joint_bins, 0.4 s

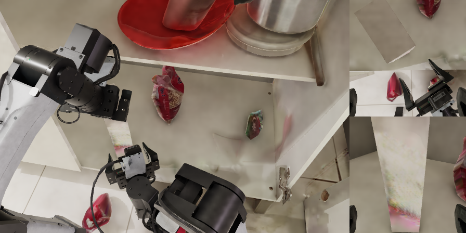R joints 67 119 38 75 34 4, 268 151 313, 84 54 -9, 54 -84 0, 98. L joints -15 77 98 -85 -7 -13, 269 177 520, 44 0 -90, -1 -100 -1, 98. Camera -93 -54 1031, 58 11 -81, 18 -98 0

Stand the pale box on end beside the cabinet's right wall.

123 138 148 118 124 127 255 128 128 128 128 128 128 255
